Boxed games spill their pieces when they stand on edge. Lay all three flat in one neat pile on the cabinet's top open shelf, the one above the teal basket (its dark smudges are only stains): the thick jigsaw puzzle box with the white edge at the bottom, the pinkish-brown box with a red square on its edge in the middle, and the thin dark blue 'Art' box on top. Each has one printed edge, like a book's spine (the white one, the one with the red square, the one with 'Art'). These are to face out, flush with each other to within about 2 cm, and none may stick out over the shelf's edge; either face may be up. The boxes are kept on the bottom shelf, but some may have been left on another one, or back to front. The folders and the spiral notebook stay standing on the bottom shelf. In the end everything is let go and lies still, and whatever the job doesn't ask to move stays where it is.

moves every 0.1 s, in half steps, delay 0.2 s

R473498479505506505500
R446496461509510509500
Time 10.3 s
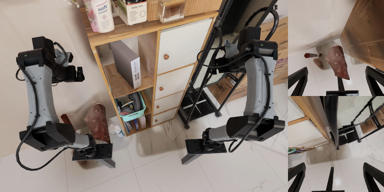C557 R591632373498588548600499505098 L413634362499590544600498506098

R405484450520502513490
R386472453530496515490
R372474465532486515489
R372480477530480515493
R372486490528478513491
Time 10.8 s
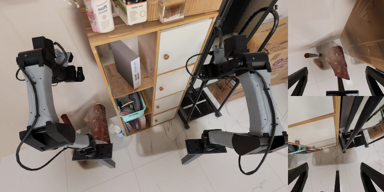C557 R572631366488582556599504515087 L413634362499590544600498506098

R371488493529478511494
R369490495531480509500
R371492495531482507500
R373492496531484507500
R373494498531486507500
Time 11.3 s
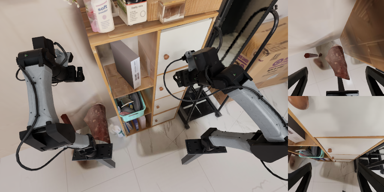C557 R539628363464565566590506543077 L413634362499590544600498506098

R371496497532486505500
R369496497532486503500
R380498503528488504500
R394502505524490504500
R440504507516496501500
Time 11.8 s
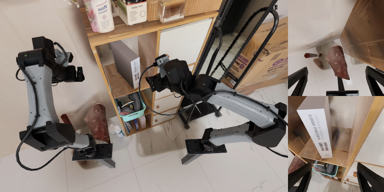C557 R503626361445543571580502561077 L413634362499590544600498506098

R477504502509500497500
R500498502504502499500
R502492502
R500492500
R500492500
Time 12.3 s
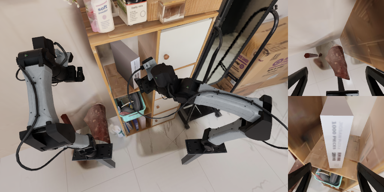C557 R496627362443540572578498563077 L413634362499590544600498506098

R500492500
R500492500
R500492500
R500492500
R500494500
R500494500
R500494500
R500496500
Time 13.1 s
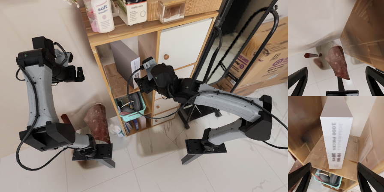C557 R496627362443539573578498562077 L413634362499590544600498506098

R500496500
R500496500
R500496500
hold
R500496500
R500496500
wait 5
R485480520501496504500 L510526473498498514500
R470462538503490507500 L521550445496496528500
R455466554503490507500 L542570416498500536491
R453478563501492506500 L548570404506504539491
R452494561499494504500 L547582406508510538491
R452500561 L542590418511510534495
R464494545500498502500 L540594438511512530493
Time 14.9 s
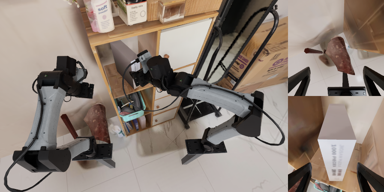C557 R488625372441537572577499564077 L425651346488590542598517494087

R479488531 L540594454512510526495
R488480522 L549602475512508526492
R493480521 L558610489512508526494
R495484519501500504460 L566610505514500525492
R495488515499500504460 L571614513514494525495
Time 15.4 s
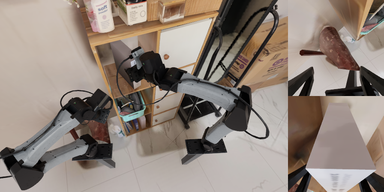C557 R484626377441537571577499564077 L438673335482587546591533473077

R516436503504504515460 L569608521517486519493
R532384489506506525460 L565604523519482517495
R542386478497516542460 L568596529525480510500
R547394471488526559460 L576594532528478504500
R550406464482534574490 L581594539533478499500
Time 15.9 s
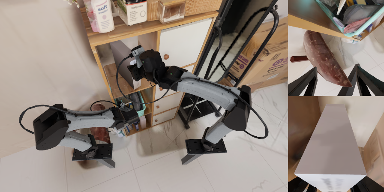C557 R485625377442538572578500563050 L456700337468581548583549473066

R552422454477538581490 L586598544537478494500
R550434453474538583490 L578608543540476490500
R552442456473540583490 L576614543540476488500
R547444457476534573490 L574620544543476483500
R542448456480528564490 L574622546546476479500
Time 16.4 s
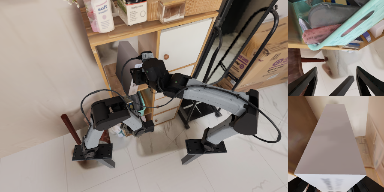C557 R489625369445535576583531546050 L470726343459573555584554491066

R533442473488520549490 L567624547546478477500
R526438488496514538490 L565624547547478473500
R527436498501512531490 L561624548548478469500
R526436500504510525490 L559626548548480465500
R526436500504508523490 L555628547547480461500
